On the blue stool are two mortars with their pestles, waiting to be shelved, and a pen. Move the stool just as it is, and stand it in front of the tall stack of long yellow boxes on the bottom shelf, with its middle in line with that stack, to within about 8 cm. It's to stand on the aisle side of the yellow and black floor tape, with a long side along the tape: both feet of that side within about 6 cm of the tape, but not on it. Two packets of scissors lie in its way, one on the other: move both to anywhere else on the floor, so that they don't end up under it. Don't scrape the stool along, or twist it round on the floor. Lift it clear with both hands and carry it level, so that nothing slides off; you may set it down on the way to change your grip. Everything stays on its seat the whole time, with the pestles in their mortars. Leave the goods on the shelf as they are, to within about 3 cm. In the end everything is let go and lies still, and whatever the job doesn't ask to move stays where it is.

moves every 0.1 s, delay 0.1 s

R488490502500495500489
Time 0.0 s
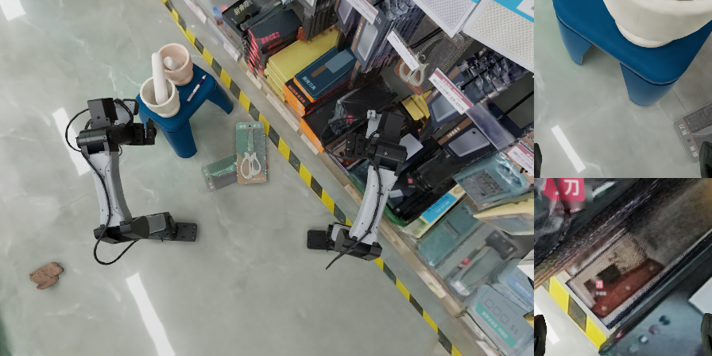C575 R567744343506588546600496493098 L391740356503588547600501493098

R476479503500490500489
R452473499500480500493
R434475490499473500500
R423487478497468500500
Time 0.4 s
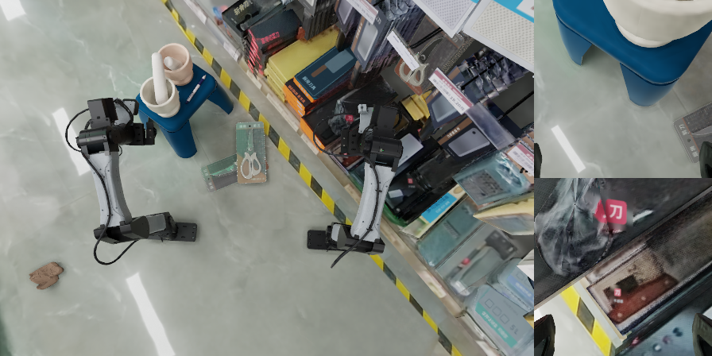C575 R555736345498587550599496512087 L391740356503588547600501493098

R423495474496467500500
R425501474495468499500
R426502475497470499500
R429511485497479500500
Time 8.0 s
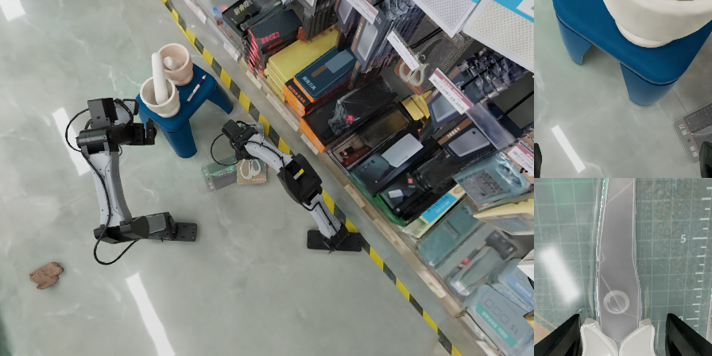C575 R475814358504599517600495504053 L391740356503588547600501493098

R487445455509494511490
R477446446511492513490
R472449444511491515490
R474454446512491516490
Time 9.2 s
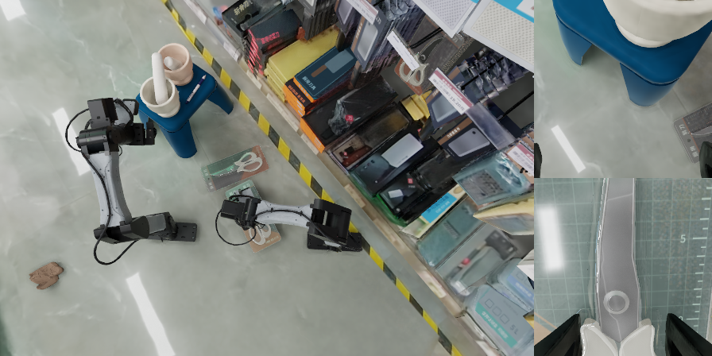C575 R478807290496599515587496549053 L391740356503588547600501493098

R464464441503485527490
R464473447502487523490
R465483451501489519490
R467497469501495513490
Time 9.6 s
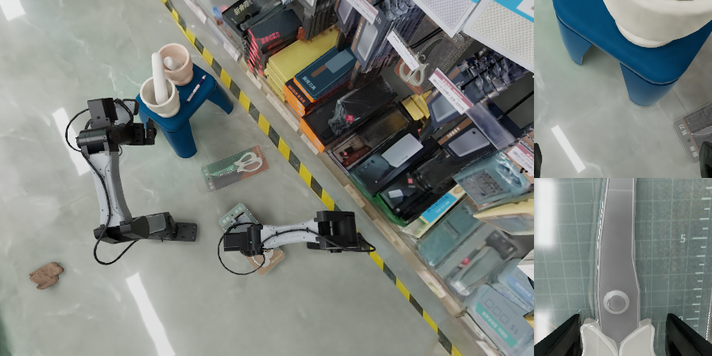C575 R477807270489599513575500566053 L391740356503588547600501493098

R469511483502499508490
R469513494502502506490
R466506497502502509490
R464496497502502512490
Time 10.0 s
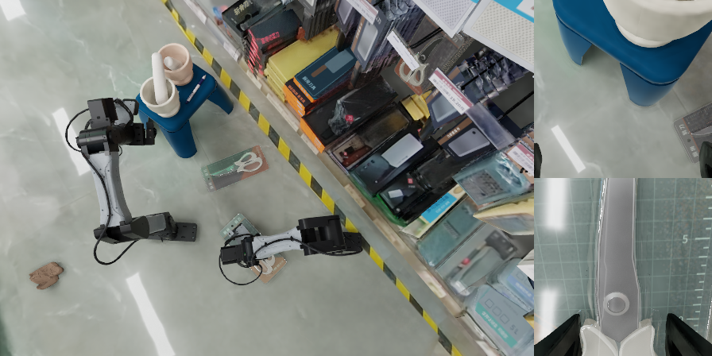C575 R477817266499599514573492568053 L391740356503588547600501493098

R467497497502502511490
R471499498502502510490
R475501499502502509490
R478502500503502508490
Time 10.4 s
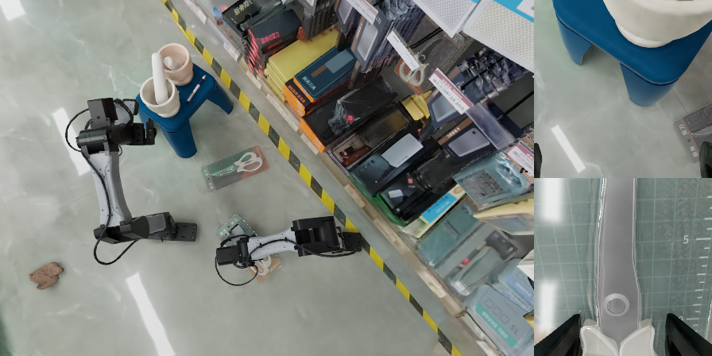C575 R474817266498599513573493568053 L391740356503588547600501493098

R500500500500500500490
hold
R501495500
R501495500
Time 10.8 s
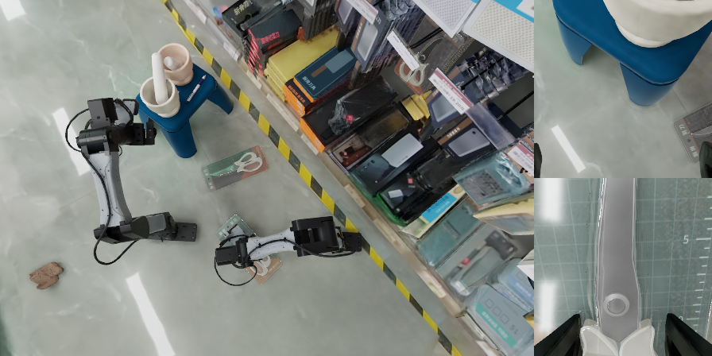C575 R474817265498599513573492568053 L391740356503588547600501493098

R501494500500500500514
R501492500501500500511
R501486500501500500509
R497480499
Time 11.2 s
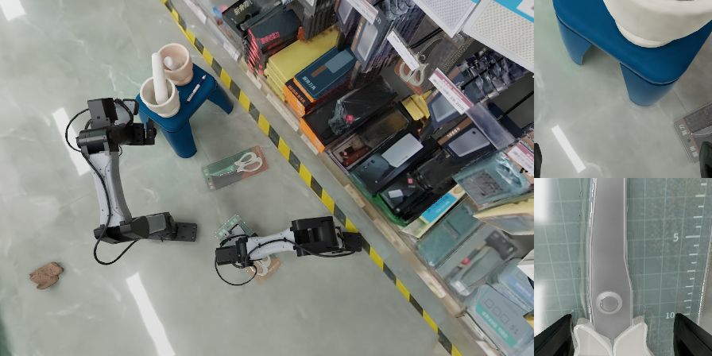C575 R475817266500599514573491568063 L391740356503588547600501493098

R497473499
R492466499500500505500
R483451513500494508524
R475437527500487511524
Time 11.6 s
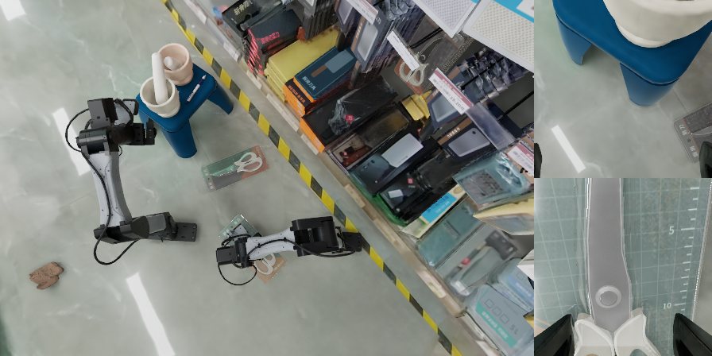C575 R480815266509599514571484569074 L391740356503588547600501493098

R470439549501478513512
R469446566502470515500
R470455574504464514500
R468460576505459514500
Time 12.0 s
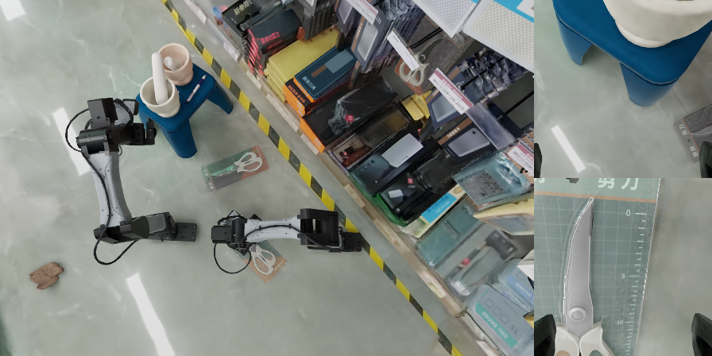C575 R477807284507599513557486581086 L391740356503588547600501493098

R463459576506456516500
R461461577507455516500
R461465578508455515500
R461467579509455515500
